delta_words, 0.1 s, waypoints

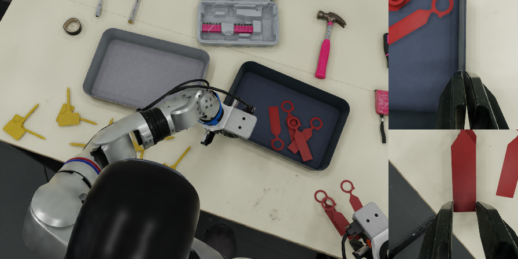R 331 879 49, -21 93 29, 86 4 51, 22. L 92 886 275, 52 84 -13, -42 12 -90, 3. Camera 925, 0 95 31, 100 0 0

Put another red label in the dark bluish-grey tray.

R up 4 away 6 tipaway 2 cw 1 close 22 L right 0 tipnear 1 tipleft 1 close 3
